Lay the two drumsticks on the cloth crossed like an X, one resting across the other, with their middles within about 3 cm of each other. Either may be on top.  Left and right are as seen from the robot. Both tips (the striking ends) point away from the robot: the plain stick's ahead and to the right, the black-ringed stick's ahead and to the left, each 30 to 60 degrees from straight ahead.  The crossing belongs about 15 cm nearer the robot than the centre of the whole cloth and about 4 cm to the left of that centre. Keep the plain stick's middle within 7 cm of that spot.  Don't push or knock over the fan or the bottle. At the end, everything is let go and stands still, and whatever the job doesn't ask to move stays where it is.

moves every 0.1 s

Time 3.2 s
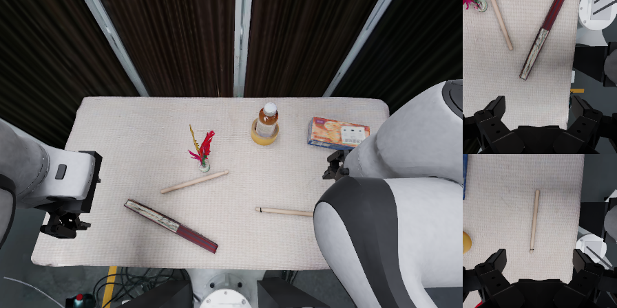C568 R552625274501600497502497400085e555538158 L428625272498600497501497400085e430537157

L508512506500498499495
L515524512500496497495
L525540521501495495487
L528545525501493495491
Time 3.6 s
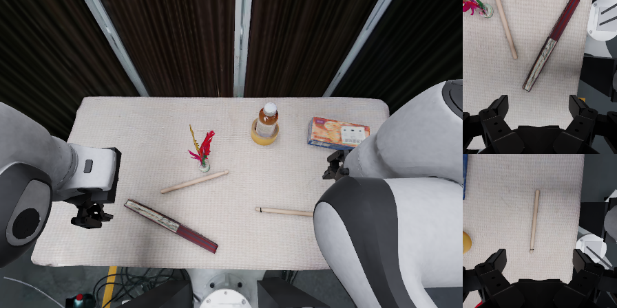C568 R552625274501600497502497400085e555538158 L435637278503600497507497400074e430534167

L531547526502493495484
L532547527502493495491
L531547527502493494484
L530547526501493494491
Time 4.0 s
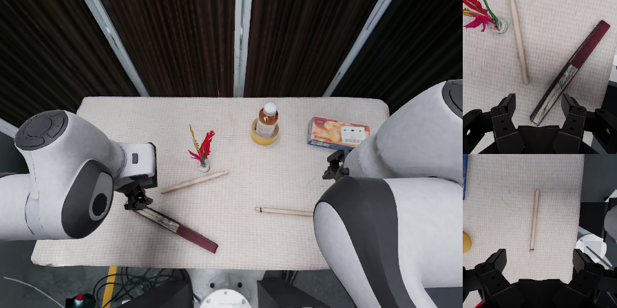C568 R552625274501600497502497400085e555538158 L448657288511599500517498401056e431530189

L530546527502492495484
L531545527502493495492
L527540523502494495493
L523534520502495496500
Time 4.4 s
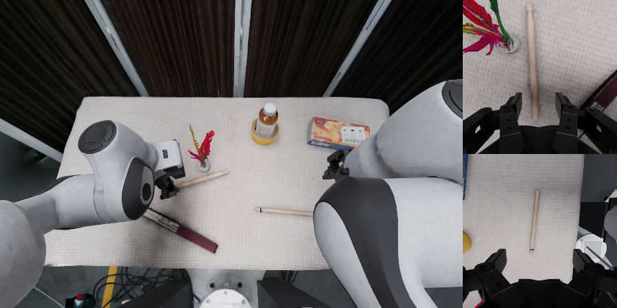C568 R552625274501600497502497400085e555538158 L459675298517598504527499404044e434533213

L516524516502496497500
L514519512501497497500
L507509507
L502502503
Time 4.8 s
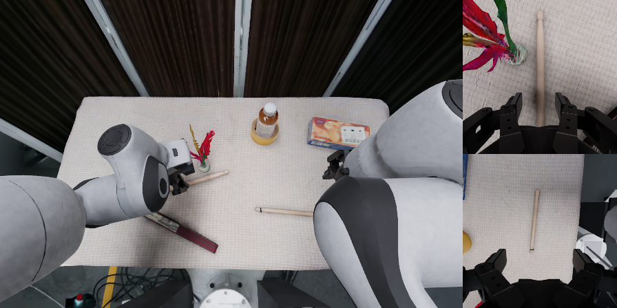C568 R552625274501600497502497400085e555538158 L463681302520598506530500405044e437537222

L500498500
hold
hold
hold
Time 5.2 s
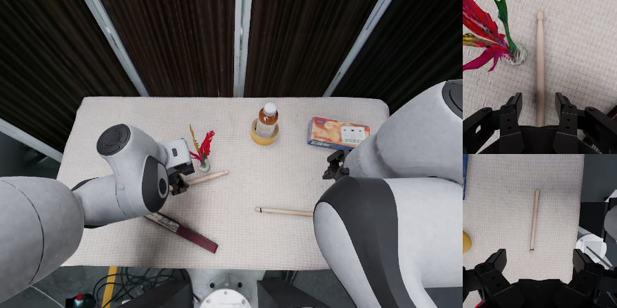C568 R552625274501600497502497400085e555538158 L463681301520598506530499405044e437537223

hold
L500509500
L500519499
L500525499501499500500
L500522501
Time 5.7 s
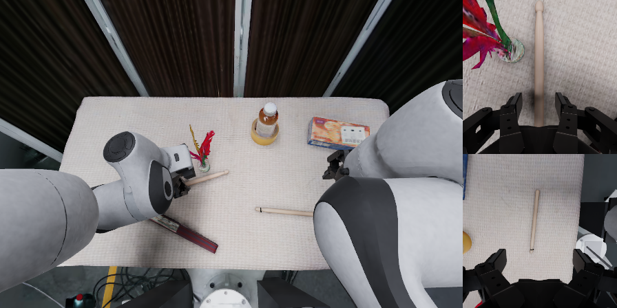C568 R552625274501600497502497400085e555538158 L463688301520598506531500405044e437540228

L500515501
L500512501
L500510500500500500460
L501508500500500500460
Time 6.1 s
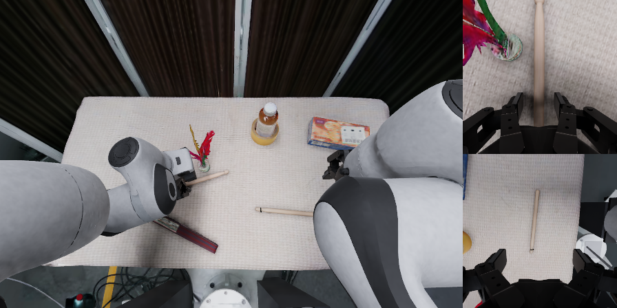C568 R552625274501600497502497400085e555538158 L463693301520598506531500405036e438542232

L500504501500500500460
L500501501500500500469
L500500501500500500478
L500500500500500500487
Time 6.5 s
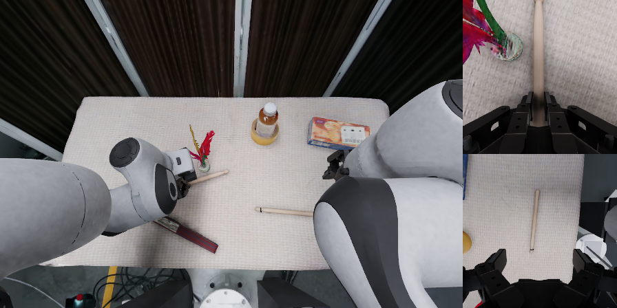C568 R552625274501600497502497400085e555538159 L463694301520598506531500405014e438542232

L500500500500500500487
R501515501500501500493 L501489500500499500487
R501529501500502500493 L501477499
R503549503501503500485 L513469490500494500490
R503555504502503500490 L524472481499490501490
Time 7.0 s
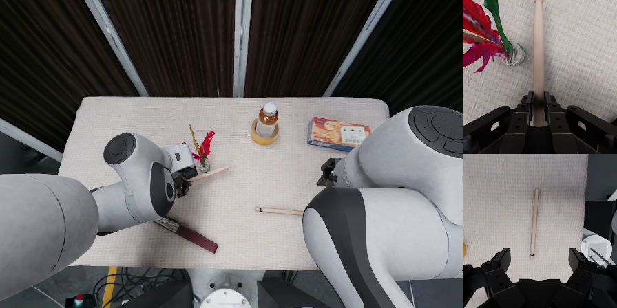C568 R553639274501600497499497400071e555536164 L467685299520598508537499407014e438538224

R504559504502503500482 L536486473500490501490
R503559504501503500489 L539493473500489501490
R503558505501503500481 L536500474500489501490
R503557506501503500489 L536501475501490501490
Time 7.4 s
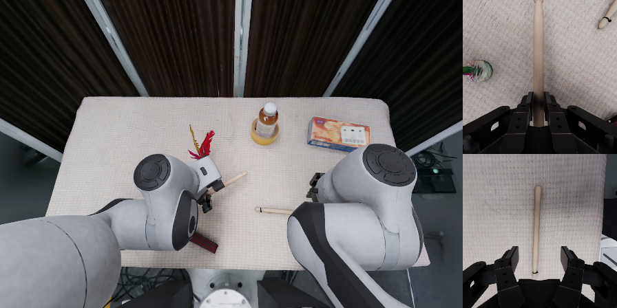C568 R554664275500600498495498400050e554531182 L483682288518598510551499414014e443536217

R503549505501503500489 L530502480501491500490
R503543504501503500500 L525504482500492500490
R502530503 L515508490500495500490
R502524502 L509513496501497501490
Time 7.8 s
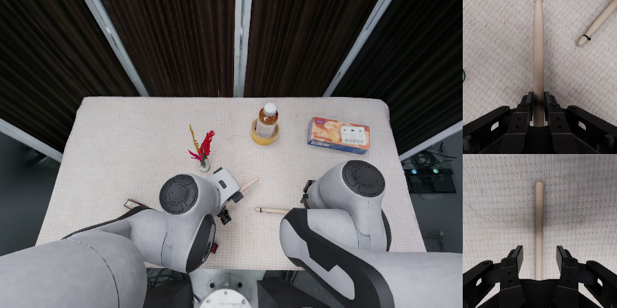C568 R555680276500600499491499400044e554530202 L493684281517598512559500419014e446536216

R501511502 L501510500
R501503502 L501503501
R501498501 L501497501
hold
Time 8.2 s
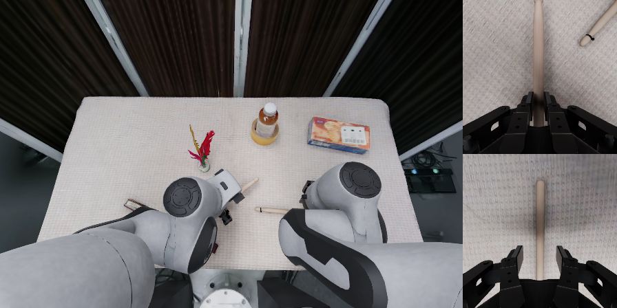C568 R555682277500600499491499400044e554531205 L493686281516598513560500420014e448537218

hold
hold
hold
R500509500 L499506500
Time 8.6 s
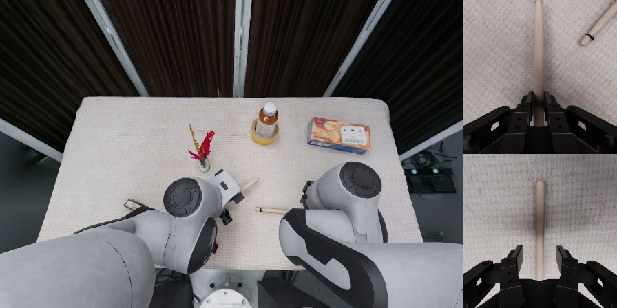C568 R555682277500600499491499400044e554531207 L493686281516598512560500420014e448537219

R500519500 L499512500
R500524501 L500516501
R500522502 L502514501
R500515503 L502509501
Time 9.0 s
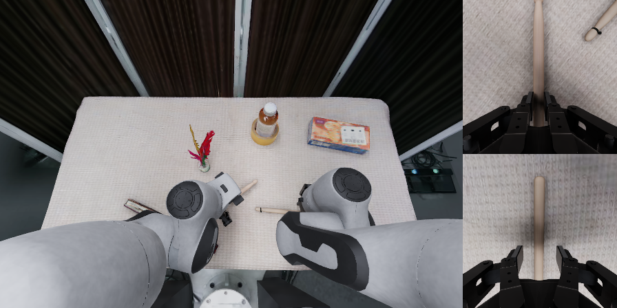C568 R555691276500600499492499400044e554533217 L493691281516598512560500420014e450540223

R500513502 L500508501
R500510501501501500460 L500507502
R500508501501501500460 L501506502
R500504501500500500460 L502502501
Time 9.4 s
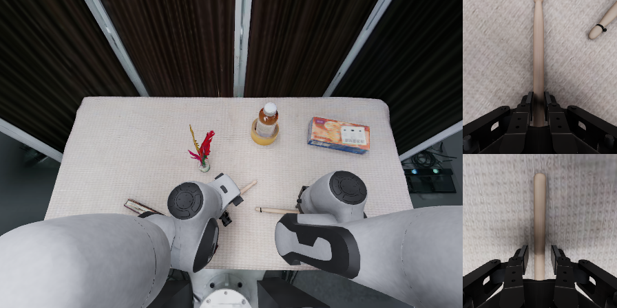C568 R555694276500600499491499400026e554535222 L493694281516598512560500420014e451541226

R500502501500500500470
R500500502500500500479
R500501500500500500486
R500501500500500500486
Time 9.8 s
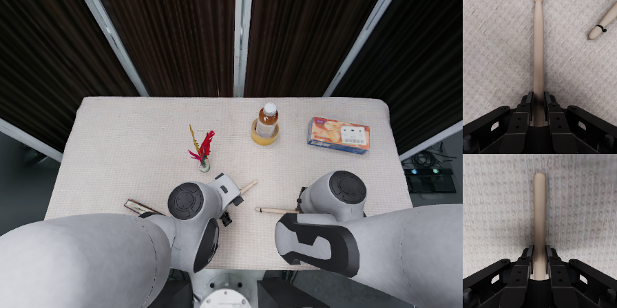C568 R555694277500600499491499400014e554535221 L493694281516598513560500420014e451541226

R500491500500500500486 L500500500500500499527
R500482500500501500490 L500500500500500499527
R491473500500506501490 L499500500500500500526
R483472500500511502490 L500500500500500500518
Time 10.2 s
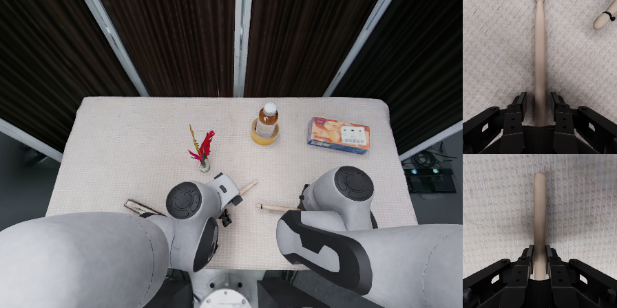C568 R554687277499600500485500401014e554532213 L493694281517598513560500420036e450541225

R467481500500513503490 L501489499500500500509
R460488501501514503490 L499478501
R456496501501514503490 L491462499498500502500
R457498503501514502490 L484454497497500503500
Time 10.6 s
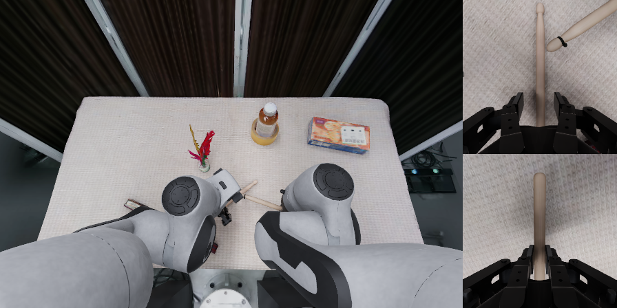C568 R538682278496600501465500406014e551531206 L491683282516598512560500420040e446536216

R457499504501514502490 L465458498497500503517
R456501504501514502490 L452468498498500503517
R457502502501514503490 L442481497498500504528
R458501503501514503490 L443483498498500504519
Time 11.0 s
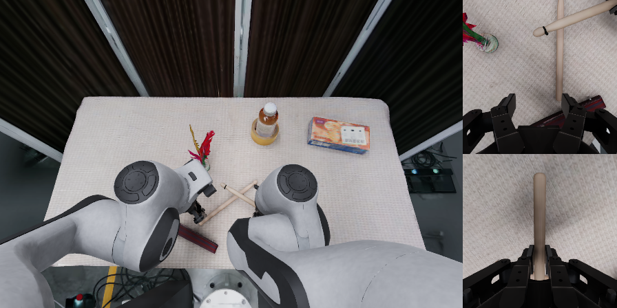C568 R520682279493600504446500416014e547532209 L472670281511599509560500420064e433531199

R462501503501512502490 L444484498497501503523
R466502503501511501490 L445484498497501503514
R473505502501510501490 L453487498498500503514
R476506502502508501490 L459488499499500503507
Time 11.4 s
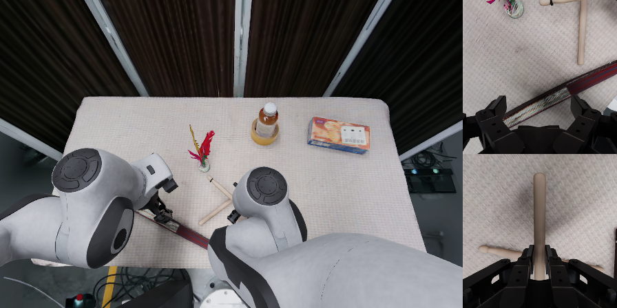C568 R507683280492599507433500425014e544533213 L450664281507600506560500420084e427530188

R484509501501505501490 L470492498
R491511500501504501490 L476493499499501501500
R498508501 L489497498
R499502501 L496499499
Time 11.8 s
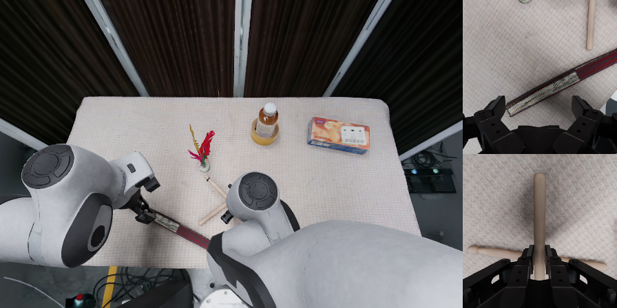C568 R504686280491599508430500428014e542535218 L442662281506600505560500420085e425530185

hold
R498499499
hold
hold
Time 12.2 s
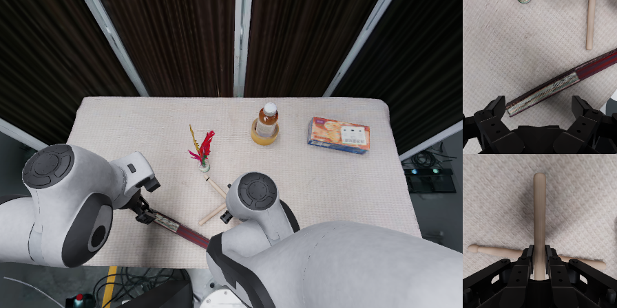C568 R504686280491599508430500428014e542535218 L443662281506600505560500420085e425530185

hold
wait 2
R500505500
R500511500
R499513501
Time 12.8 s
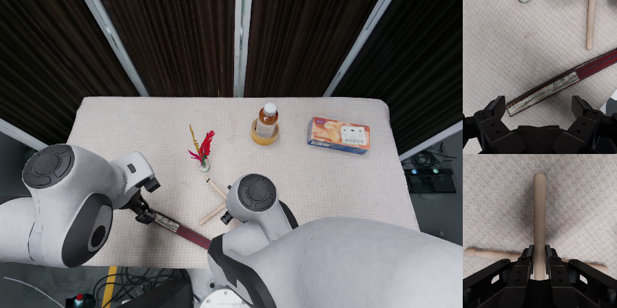C568 R504689280492599508430500429014e542535220 L442662281506600504560500420085e425530185

R499511502
R499506502
R499504501
R499502501
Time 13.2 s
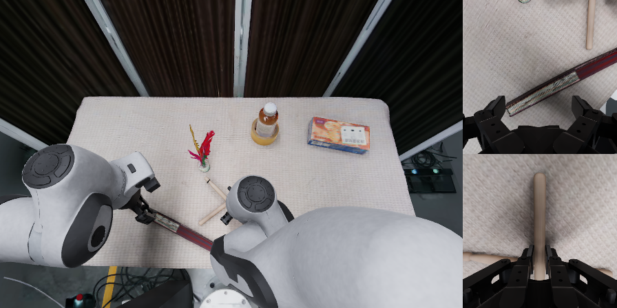C568 R504691280491599508430500429014e541537224 L442662281506600504560500420085e425530185

hold
hold
hold
hold
R500500500500499500526
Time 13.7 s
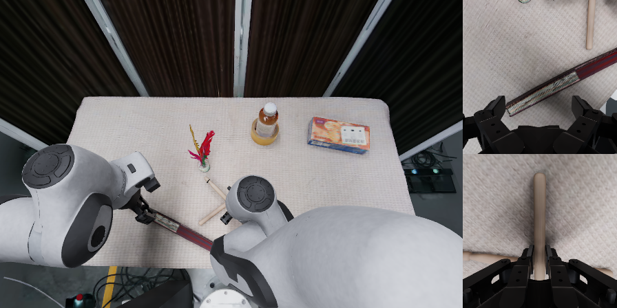C568 R504691280491599508430500428014e541537224 L442662281506600504560500420085e425530185

R500500500500499500526
R500500500500500500525
R500500500500500500516
R500487500500500500507
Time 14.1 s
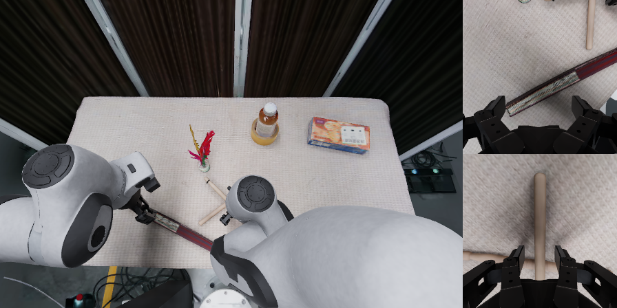C568 R504691280491599508430500428040e541536222 L442662281506600504560500420085e425530185

R500474500
R501452499497500497517
R501441497495500495517
R500441498495500495540
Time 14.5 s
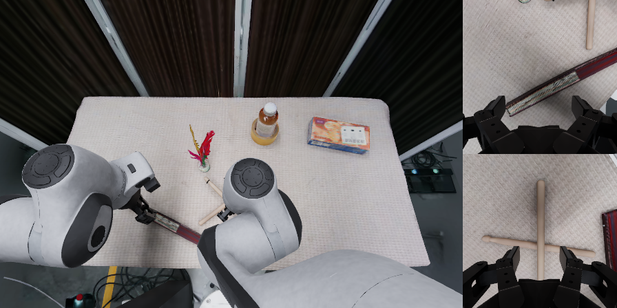C568 R504671281496600505430501428056e545531203 L442662281506600504560500420085e425530185

R500448498495500496531
R500465497496500497525
R499471499497500498516
R500487498498500499507
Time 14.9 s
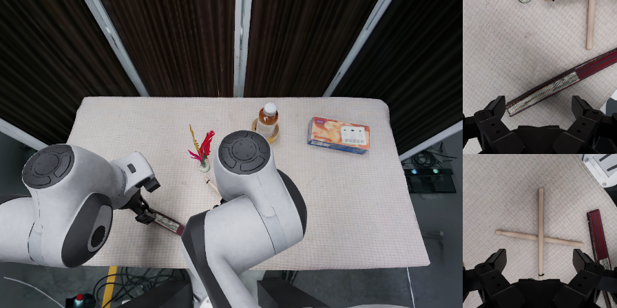C568 R504656280500600500430500428085e548530191 L442662281506600504560500420085e425530185

R501497498
hold
hold
hold
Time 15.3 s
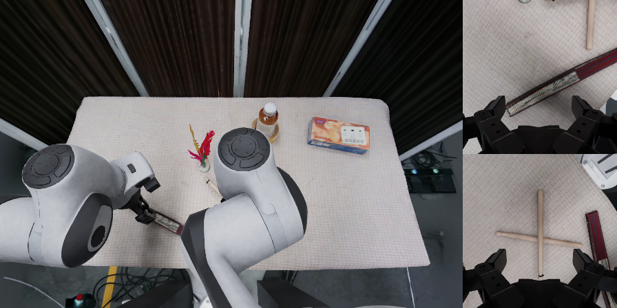C568 R504656280500600500430500428085e548530190 L442662281506600504560500420085e425530185

hold
hold
hold
hold
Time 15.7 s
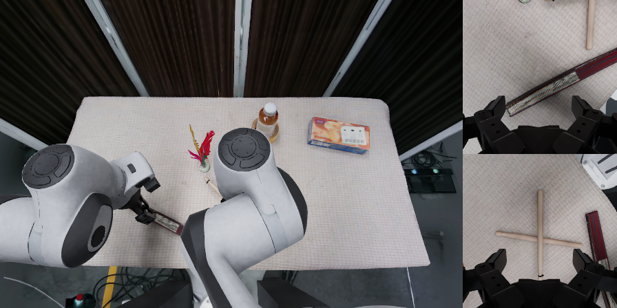C568 R504656280500600500430500428085e548530190 L442662281506600504560500420085e425530185

hold
hold
hold
hold
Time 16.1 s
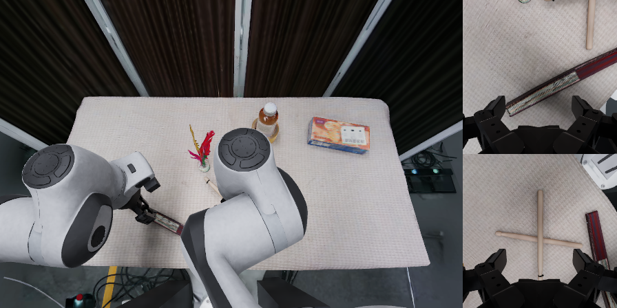C568 R504656280500600500430500428085e548530190 L442662281506600504560500420085e425530185

hold
hold
hold
hold
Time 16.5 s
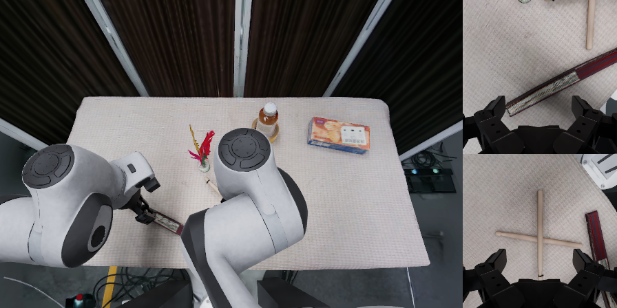C568 R504656280500600500430500428085e548530190 L442662281506600504560500420085e425530185

done
